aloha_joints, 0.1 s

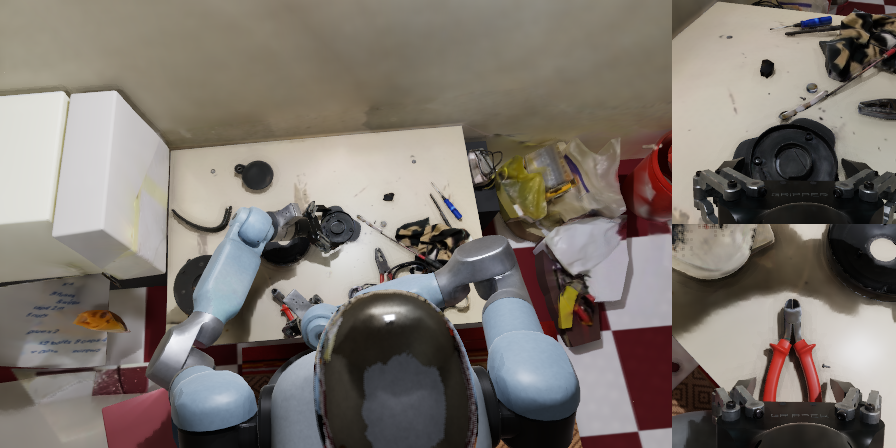R joints -14 80 -77 98 99 -24 65, 249 142 14, 26 24 -93, 68 -74 0, 81. L joints 37 -67 6 -68 4 11 52, 481 19 13, 18 -70 -69, -97 -25 0, 104. Camera 23 41 1329, 33 -1 -94, -8 -100 -2
[0.648, -1.167, 0.099, -1.180, 0.067, 0.189, 0.912, 1.00, -0.244, 1.389, -1.340, 1.707, 1.725, -0.413, 1.142, 0.78]

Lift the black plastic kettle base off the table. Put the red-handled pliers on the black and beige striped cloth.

[0.646, -1.171, 0.100, -1.172, 0.068, 0.184, 0.909, 1.00, -0.246, 1.392, -1.342, 1.702, 1.722, -0.410, 1.139, 0.77]
